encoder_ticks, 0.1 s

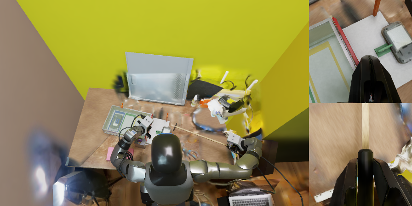R joints 5 -88 14 38 42 -26 74, 161 -376 98, 20 39 -90, 89 -46 -1, 18. L joints -40 45 -15 -25 -52 80 -2, 299 80 94, 47 -47 -75, -71 -71 1, 0. Camera -143 41 1156, 50 1 -87, -3 -100 -2
2110,1051,2209,2483,2526,1751,2893,18,1592,2563,1877,1761,1459,2955,2024,0

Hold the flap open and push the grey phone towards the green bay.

2118,1048,2208,2480,2529,1753,2887,0,1561,2512,1902,1736,1425,3019,2070,0
